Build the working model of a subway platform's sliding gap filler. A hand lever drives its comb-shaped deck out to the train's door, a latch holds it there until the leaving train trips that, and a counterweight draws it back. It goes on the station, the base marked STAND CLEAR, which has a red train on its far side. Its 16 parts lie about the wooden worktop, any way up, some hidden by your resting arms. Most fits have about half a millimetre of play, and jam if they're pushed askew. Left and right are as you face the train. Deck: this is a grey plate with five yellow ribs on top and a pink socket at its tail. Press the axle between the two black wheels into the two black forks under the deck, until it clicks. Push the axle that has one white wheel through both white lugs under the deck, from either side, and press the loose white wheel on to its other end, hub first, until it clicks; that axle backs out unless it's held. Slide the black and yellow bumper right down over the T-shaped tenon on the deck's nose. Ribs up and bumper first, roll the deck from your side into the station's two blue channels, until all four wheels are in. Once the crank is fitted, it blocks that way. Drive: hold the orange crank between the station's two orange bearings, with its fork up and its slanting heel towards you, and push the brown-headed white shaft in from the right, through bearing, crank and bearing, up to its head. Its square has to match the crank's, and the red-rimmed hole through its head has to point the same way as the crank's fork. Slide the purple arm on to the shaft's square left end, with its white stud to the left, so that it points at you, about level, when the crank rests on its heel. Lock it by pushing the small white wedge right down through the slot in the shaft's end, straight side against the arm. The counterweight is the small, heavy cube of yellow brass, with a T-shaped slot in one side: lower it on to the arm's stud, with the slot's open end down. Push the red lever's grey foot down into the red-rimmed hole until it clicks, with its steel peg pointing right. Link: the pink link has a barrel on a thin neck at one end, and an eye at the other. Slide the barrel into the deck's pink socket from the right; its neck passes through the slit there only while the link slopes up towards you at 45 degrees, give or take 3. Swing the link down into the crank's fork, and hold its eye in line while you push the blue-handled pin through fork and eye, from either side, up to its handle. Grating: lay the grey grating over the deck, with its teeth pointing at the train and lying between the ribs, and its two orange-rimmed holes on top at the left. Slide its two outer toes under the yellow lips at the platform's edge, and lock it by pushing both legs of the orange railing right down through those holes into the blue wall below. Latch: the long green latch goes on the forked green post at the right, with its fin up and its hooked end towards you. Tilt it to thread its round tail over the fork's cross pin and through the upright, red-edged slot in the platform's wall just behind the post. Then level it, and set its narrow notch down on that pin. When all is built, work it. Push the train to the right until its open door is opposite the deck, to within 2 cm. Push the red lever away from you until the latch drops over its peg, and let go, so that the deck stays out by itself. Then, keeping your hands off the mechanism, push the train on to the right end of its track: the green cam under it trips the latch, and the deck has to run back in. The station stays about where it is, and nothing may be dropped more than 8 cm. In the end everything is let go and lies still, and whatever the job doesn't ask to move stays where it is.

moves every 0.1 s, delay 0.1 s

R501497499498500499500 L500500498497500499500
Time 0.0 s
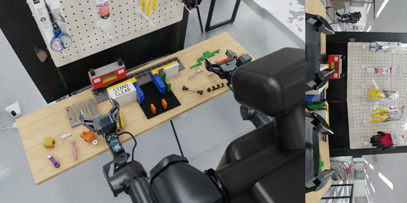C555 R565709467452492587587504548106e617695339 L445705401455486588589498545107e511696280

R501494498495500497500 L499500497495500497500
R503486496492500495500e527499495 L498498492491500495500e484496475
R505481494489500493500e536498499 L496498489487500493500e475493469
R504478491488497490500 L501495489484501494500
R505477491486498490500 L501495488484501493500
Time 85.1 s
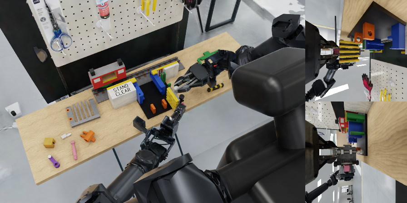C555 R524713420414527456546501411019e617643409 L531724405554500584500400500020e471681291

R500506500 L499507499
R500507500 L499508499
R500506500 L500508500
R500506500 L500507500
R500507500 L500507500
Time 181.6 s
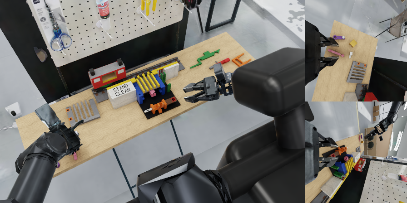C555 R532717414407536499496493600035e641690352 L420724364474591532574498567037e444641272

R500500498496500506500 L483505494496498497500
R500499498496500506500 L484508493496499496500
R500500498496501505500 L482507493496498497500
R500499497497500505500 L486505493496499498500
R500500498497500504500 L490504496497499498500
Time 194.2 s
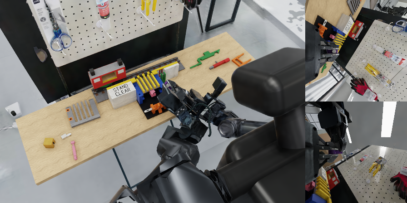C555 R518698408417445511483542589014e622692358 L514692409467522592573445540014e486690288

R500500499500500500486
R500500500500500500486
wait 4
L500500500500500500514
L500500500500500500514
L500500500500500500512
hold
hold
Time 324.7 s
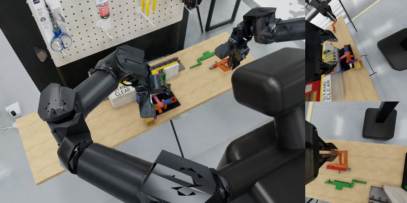C555 R589727460502600496441504581009e641633407 L507710411532589532405532505070e454636328

R482497484496500504492 L500497497504505499500
R478495480495500505492 L500496497507508499500
R471492477495500506492 L499496496507509499500
R481496485496500504492 L500498496504506499500
R480496485496499504492 L501498496504506500500
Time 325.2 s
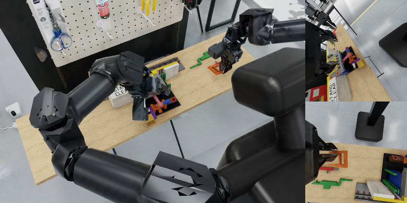C555 R578724451494599489441505581009e641634407 L507708410538585537408532521070e451635324

R475494480495500505492 L501497496506508499500
R469492476494499506492 L500496496507509499500
R480495485497499503492 L499498497505505499500
R481495485497500503492 L501498497505505499500
R474494480495500505492 L501497496506508499500
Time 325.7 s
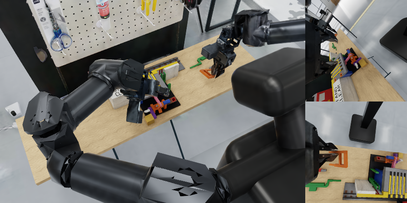C555 R568722443487597481441507581009e639635408 L507706409544581540412530536070e449635320

R469492477494499506492 L501497495507509499500
R480495485496499504492e496508499 L500499497504505500500
R480495485497500504492e496509499 L500500496504506499500
R475496478495501505492 L501498495506509499500e496505489
R470493474494499506492 L499498494507508499500
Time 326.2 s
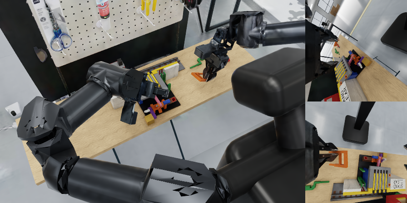C555 R556718434478594474441509580009e637637408 L507703409551575542418527551070e447634316

R481495484496499504492 L502499496504505499500
R481495485496500504492 L501499496504505499500
R475494480495500505492 L501497496506509499500
R469492475495499506492 L500498494507509499500
R480495483496499504492 L500500496504505499500
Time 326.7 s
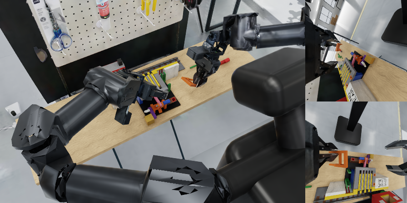C555 R544715424470589466441510580009e633639408 L508701407558569543427521565070e446635312

R481495484496499504492 L501501495503505499500
R475494480495500505492 L501499496505507499500
R470493476494500505492 L500500495506508499500
R480495483496500503492 L500501495503505500500
R483496486497500503492e493510498 L500503496501502500500
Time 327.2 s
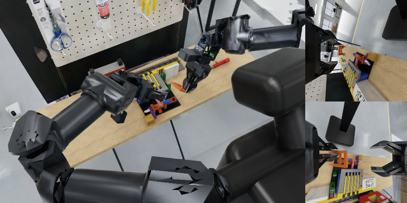C555 R533712415464584459440512579009e628642408 L508699406564565542435515575070e445636309

R483495486497500504492e494511497 L501501497502502500500
R482496483496499504492 L500501497501502499500
R485497486496500503492 L501502497501502499500
R488497490497500503492 L499503498
R491498493 L500503497500501500500
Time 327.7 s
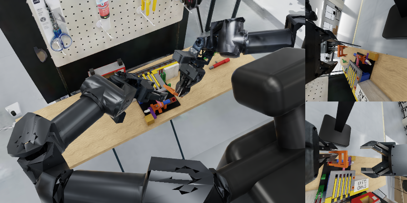C555 R526710409459579455439513578009e625645408 L508698406566563542438513577070e444636308

R493498494 L500503497
R493498494499500501492 L500502498
R492497494498500502492 L500502498
R492498494 L500502498
R493498495499500502492 L500502498
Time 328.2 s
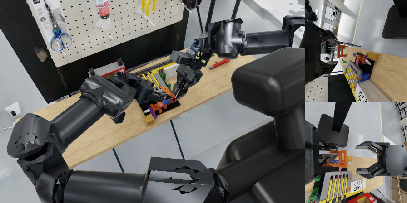C555 R523710407457578454439514578009e624646407 L508698406566563542438513578070e444636308

R495498496 L500502498
R497499497 L500502499
R498499498
R498499498
R498499499
R498499499
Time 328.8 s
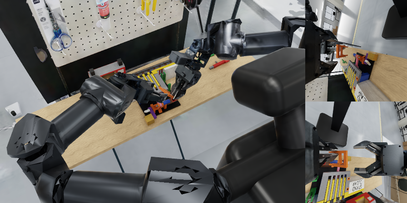C555 R521709406456577453439513578009e623647407 L508699405566563541438513578070e444636308

hold
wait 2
L505504503
L510508506
L508506504
L506506503
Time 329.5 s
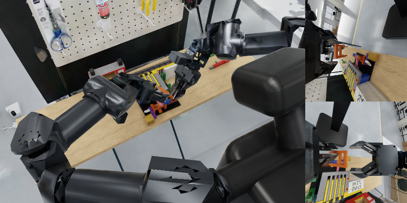C555 R521709406456577453439513578009e623647407 L510701407566563541439513578070e445637310

L506506504
L508507504
L506505504
L505505503
L505504503
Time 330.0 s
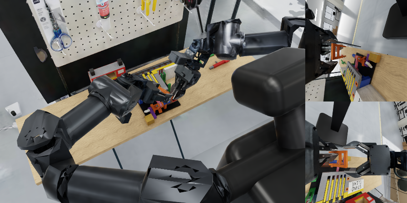C555 R521709405456577453439513578009e623647407 L513703408566563541439513578070e447639312

L505505503
L504504503
L502503501
hold
hold
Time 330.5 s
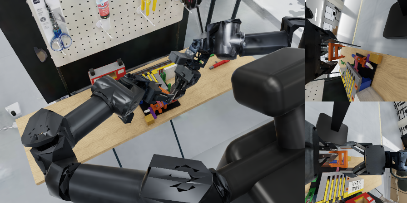C555 R521709405456577453439513578009e623647407 L515705409566563541439513578070e447640314

hold
hold
L500500501500501500460
L500500500500501500460
L500499500500500500460
L500499500500500500460
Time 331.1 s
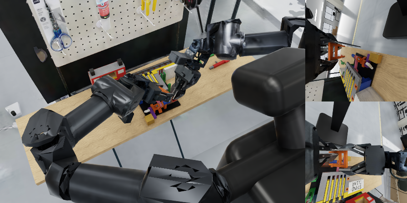C555 R521709405456577453439513578009e623647407 L515705409566563541439513578057e448640314

L500499500500500500460
L500499500500500500460
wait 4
R500500500500500500515
R500500500500500500515
R500500500500500500512
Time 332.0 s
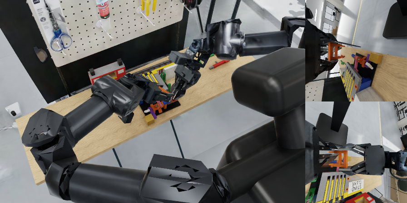C555 R521709405456577453439513578015e623647407 L515705409566563541439514578057e448640314

hold
hold
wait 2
R503495503
R507490507
R510487515501502498500 L499500501
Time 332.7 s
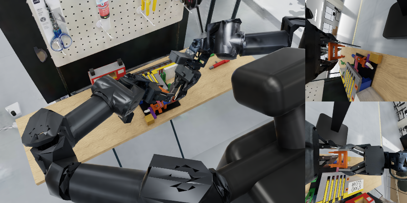C555 R521708406456576452439514578022e623646407 L515705409566563541439513578057e448640314

R512488520502504496500 L498500501
R508501522503509493500 L493500505499502504490
R505514522504512490500 L487500509497503508490
R502523519505513488500 L480497515496504512490
R501526518505513488500 L475497518496506515490
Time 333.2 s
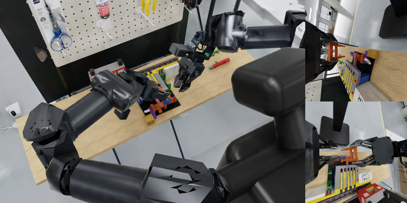C555 R526709416460584462453517587022e622644409 L511706411562569536441512580057e449637318

R500527517504513488500 L473496521496506516490
R501527517504514487500 L473497521495506516490
R500527515504513487500 L472497521494506516490
R499526514504512489500 L473497520495506516490
R499517508503507493500 L484498513498503510490
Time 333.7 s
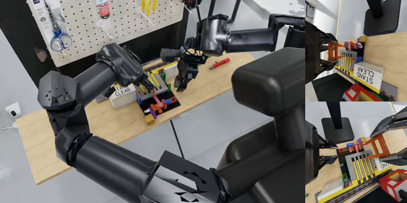C555 R527723426473594478480517597022e610646408 L496705420543587522448504585057e455629331

R500511504502505495500 L487499510498502508490
R501510507502505495500 L484501509496503509490
R500510506501504496500 L485500511497504509490
R500507504501503497500 L490500508498503506490
R501504501 L492502506498502505490
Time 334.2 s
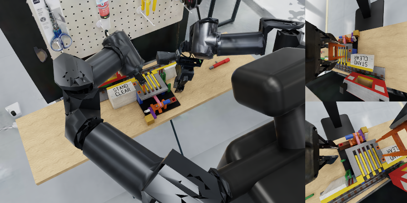C555 R526728429479596483491515598022e603647406 L489705425531594515453501588057e461624339

R501502500 L493504506499501504490
L495504505499501504490
L495505503499502504490
L496504503499502503490
L497505502
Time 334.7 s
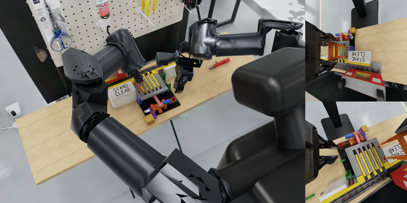C555 R526729429480597484492515599022e602648406 L485706428524596512455500589057e465624343

L499506502
L500506500
L501505499
L501503499
L501503500
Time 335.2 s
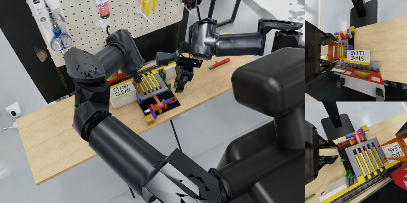C555 R526729429480597484492515599022e602648406 L485707428523596512455500589057e466624343

L501503500
L501503499
L501503499
L501503499
L501502499
L501502499
L501502499
L501502499
L501502499
L501502500
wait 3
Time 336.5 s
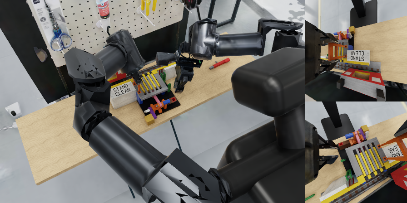C555 R527729429480597484492515599022e602648406 L485708428523596512455500590057e466625343

hold
L500502500
L501503500
L501504500
L501503500
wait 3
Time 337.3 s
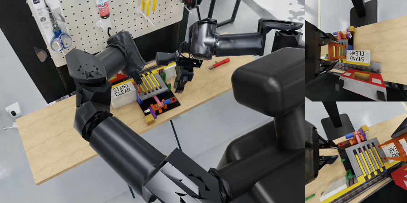C555 R527729429480597484492515599022e602648406 L485709428523597512455500590057e466626344

hold
L500501500
hold
L500503500
L500504500
L500506499
L500507500
L500505500
L500505500
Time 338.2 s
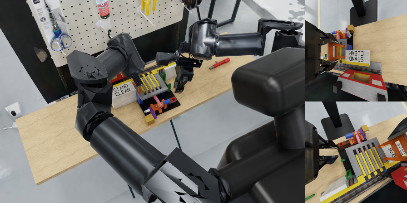C555 R527729429480597484492515599022e602648406 L485712428523597512455500590057e467627344

L500506500
L500507499
L500507499
L500507500
L500507500
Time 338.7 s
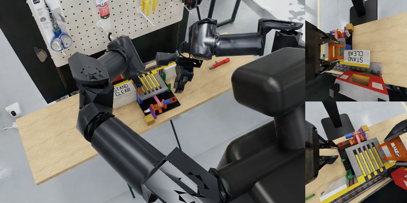C555 R527729429480597484492515599022e602648406 L485715428523596512455500590057e467629344

L500507499
L500508499
L500505500
L500502500
hold
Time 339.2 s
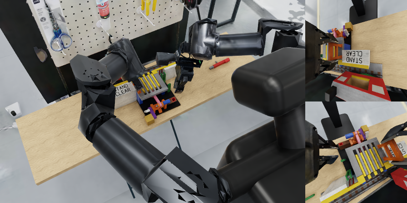C555 R527729429480597484492515599022e602648406 L485717428523596512455500590057e468630345

hold
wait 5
R500500500500500500514 L500501499500500501514
R500500500500500500514 L500501499500500501514
R500500500500500500510 L500501499500500500512
hold
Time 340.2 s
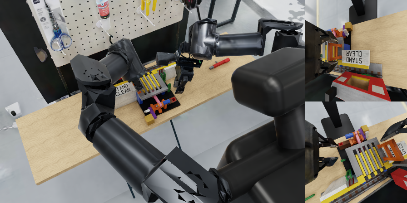C555 R527729429480597484492515599035e602648406 L485718428523597512456499590068e468630345

hold
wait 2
R503500505501502501500 L498495499
R506500510502504502500 L498489499
R513501518503510504500 L497480498500498499500
R518501524504514506500 L497473497500496499500
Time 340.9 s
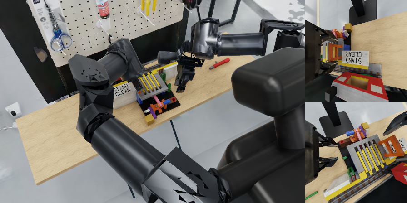C555 R528729432478597488496511599036e605649406 L485716427523597511455500589070e467629344

R522503527504516507500 L500475496500492497500
R523503528504516507500 L505479495500488495500
R516503517502510504500 L505488496500492496500
R515503517502510504500 L507489496499491496500
R516501523504513506500 L509488493498485494500
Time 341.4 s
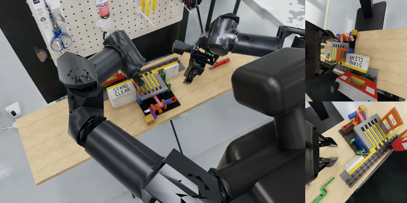C555 R537730445467594503519504598036e617654404 L486707424527595514442505581070e462625340

R516502518503510504500 L507490495499490495500
R516503517503510504500 L507492494499490495500
R516501524504514506500 L510491491498485494500
R515502519502511504500 L508492495499490495500
R515503518503510504500 L508492495499490495500
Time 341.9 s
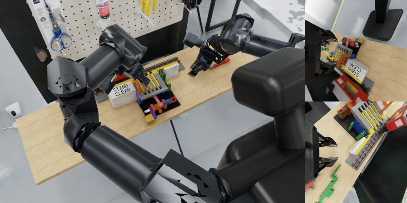C555 R545730456462591517539499592036e625659401 L490703421533593518426513565070e459626337

R517502524505513506500 L509491491498486493500
R516502517503510505500 L507492494499491495500
R516504517502510504500 L507492494499490495500
R517502525504514506500 L511491491498485493500
R515502518503511504500 L507493494499490495500
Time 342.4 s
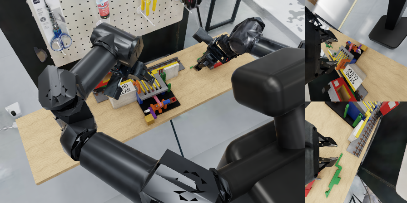C555 R552731467459585532557496582036e630663398 L494699417537590523415522547070e457629334

R516504517502510504500 L507493494499490495500
R518502525504513506500 L510491491498486493500
R515502518503510504500 L506493494499490495500
R515503516503510505500 L506494494499490495500
R516501524505513506500 L510491492498487494500
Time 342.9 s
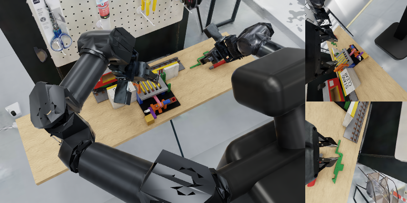C555 R560732478460579546572496569036e633666395 L498695414539587529409531528070e454634329

R515504517502510504500 L505495494499490495500e492502487
R510503513501508504500 L505496494499491496500e492501487
R509500516503509504500 L504495492498490496500
R510501514503508504500 L505495493499491496500
R506502509501506503500 L504497495499493497500
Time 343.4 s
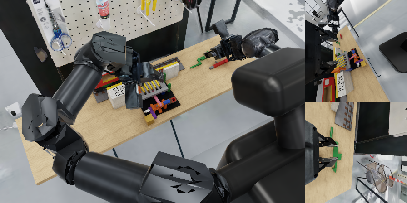C555 R567732488464573558584497555036e633669392 L501692411540584535409540509070e451636323

R505501507501505502500 L506495495499493497500
R502499506501503502500 L505495495499493497500
R502500504501502502500 L505496494500493496500
R502500505501503502500 L504496495500493496500
R501500503 L504497496499496498500
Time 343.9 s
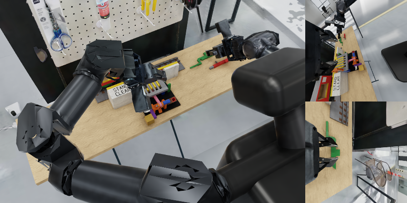C555 R570733491466571562587499549036e632670391 L503689408540582540411545496070e448638317

L504497497499496498500
L504496496499494497500
L503497496499496498500
L502499498
hold
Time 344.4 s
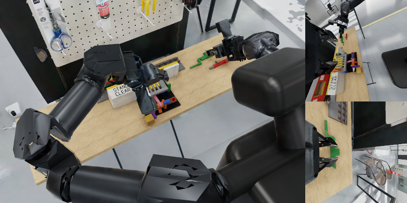C555 R570733492467571562588499548036e632670391 L505688407540582541413548488070e447639314

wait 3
R498504505
R495509509
R493510510
R492508508
R494506507
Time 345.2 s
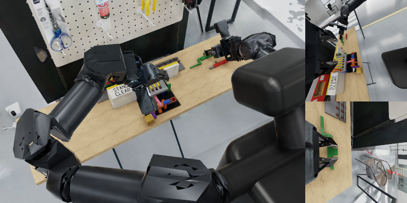C555 R569736495467571563588500548036e627669393 L505688407540582541413548488070e447639314

R495505506
R496504505500499500500
R496504504
R497504505
R497505504
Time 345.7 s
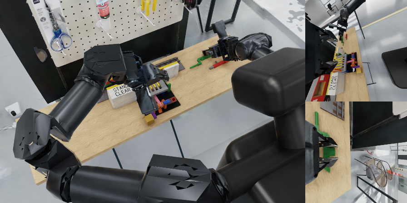C555 R567739497466570562588500548036e622668395 L505688407540582541413548488070e447639314

R497502503
hold
hold
hold
hold
R500500500500499499463
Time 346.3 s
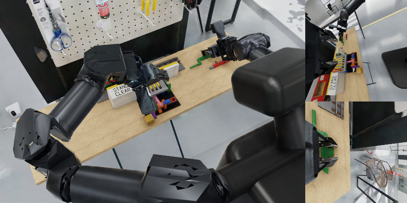C555 R566740498466570562588500548036e620667396 L505688407540582541413548488070e447639314

R500500500500500499463
R501500500500500500471
R500500500500500500471
R501500500500500500471
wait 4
R501495500 L502499499500497499460
R501490499 L503497498500495498460
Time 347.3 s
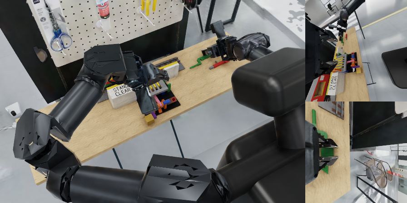C555 R566740498466571562587499549029e621668395 L505688407540582542414549487064e447640313

R499482494504500499490 L507496494499490496463
R498478488507499498490 L509495493498486494482
R496481476510497497490 L512496491498486493493
R497485469513497495490 L511495491498486493500
R497494474509498496490 L509497492498490495500
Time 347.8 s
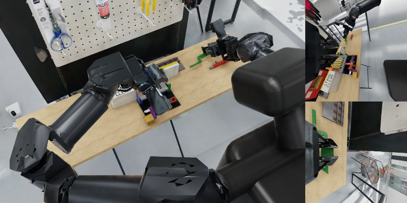C555 R564729493468563570586489549029e630671391 L509685405537579549424556468022e446642307

R497495474509498496490 L508497493498490496500
R495489471513498495490 L509495493498487494500
R494495473510497496490 L509496493499491495500
R494496472510497496490 L510497493498490495500
R494489471514498495490 L510495493498486494500
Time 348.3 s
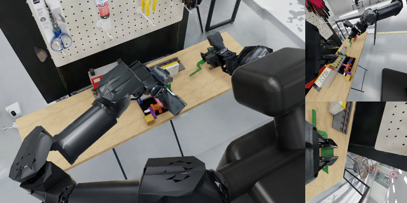C555 R562724480470550581584473548029e640676382 L513682402533577554437561452022e446646302

R493494474509497496490 L510497493498491495500
R493496474509497496490 L510497493498491495500
R493488473514498494490 L510494493498486494500
R491495476509497496490 L512496493499491495500
R491495476510497496490e503506488 L513496493499491495500e508516504
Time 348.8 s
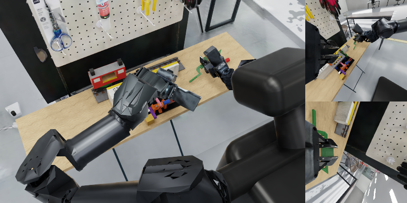C555 R558718468470534589579456543029e644678376 L516680399528576559456565438022e447650302

R492488473515498494490e503507487 L511494493498486494500
R490497475508497497490 L513496493499492494500
R490496476508497497490 L512497493499492495500
R490488474515498495490 L511495493497485493500
R485489467516496494490 L518494491497485492500
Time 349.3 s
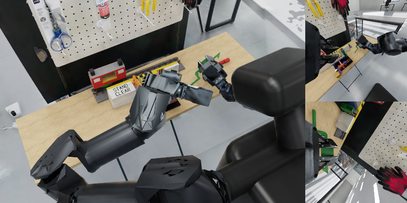C555 R554712457470515594573440533029e645680372 L519677397521575563478566429022e452657305

R484490467516496494490 L517495491498487493500
R484489469516497494490 L514497493499491495500
R483490469516497494490 L511498496499495496500
R481488471517496494490 L506499498
R482490472517496494490 L502499500
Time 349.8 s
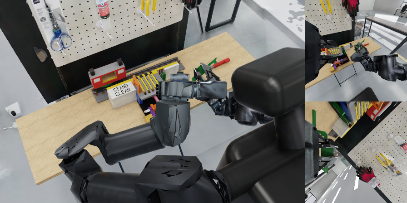C555 R547706441465489593563424515029e643682370 L525675394516575564499565424022e458662315

R482490473517497494490
R482490474516497493490
R480489475516497494490
R480489476517497494490
R480490476517496494490
